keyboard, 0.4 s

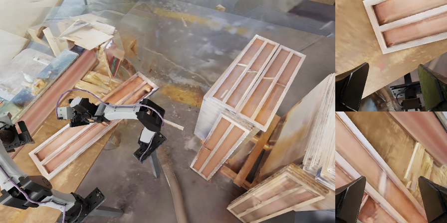R -479 856 504, -82 46 34, -1 -60 80, 87. L -654 788 286, -21 91 36, 89 2 46, 81. Camera 1060, 0 86 50, 100 0 0

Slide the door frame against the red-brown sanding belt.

R> d31 r12 w35 k2 e7 j2 L> d9 f17 w34 k1 e8 x4
